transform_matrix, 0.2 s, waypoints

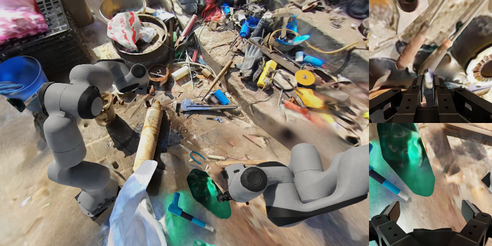R -83 -162 307, 2 -1 -100, 27 -96 1, 85. L 618 298 118, 42 12 -90, -3 99 12, 13. Camera -229 26 1253, 45 1 -89, 0 -100 -1
right matrix: 0.963 0.268 0.019 -0.083 0.268 -0.963 -0.007 -0.162 0.017 0.012 -1.000 0.307; gripper: 0.085
left matrix: -0.908 -0.031 0.418 0.618 0.020 0.993 0.118 0.298 -0.418 0.115 -0.901 0.118; gripper: 0.013

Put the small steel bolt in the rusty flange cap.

right matrix: 0.963 0.268 0.020 -0.083 0.268 -0.963 -0.007 -0.162 0.017 0.012 -1.000 0.307
left matrix: -0.915 0.006 0.403 0.649 0.051 0.994 0.101 0.281 -0.400 0.113 -0.910 0.121; gripper: 0.000
